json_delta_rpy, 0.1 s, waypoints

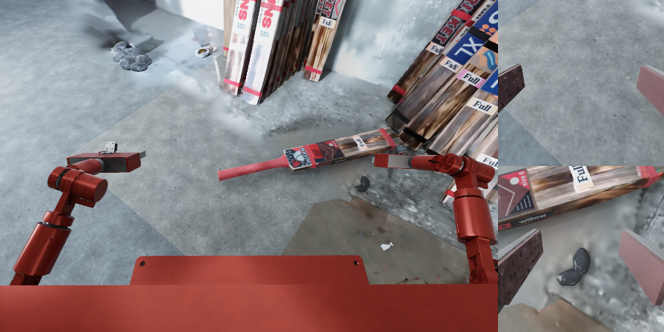R 645 -501 179, 63 -4 -78, -7 -100 -1, 62. L 619 409 256, 75 2 -66, 1 -100 -1, 94. Base. Camera 114 -2 881, 59 0 -81, 0 -100 0

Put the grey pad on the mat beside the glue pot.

{"right": {"position": {"x": 0.0, "y": 0.0, "z": -27.8}, "rotation": {"roll": 0.0, "pitch": -0.2, "yaw": -0.1}, "grip": 0.67}, "left": {"position": {"x": 0.0, "y": -0.1, "z": -27.8}, "rotation": {"roll": 0.1, "pitch": 0.2, "yaw": -0.1}}, "base": {"forward": -0.2, "left": 0.1, "turn_left": 0.0}}
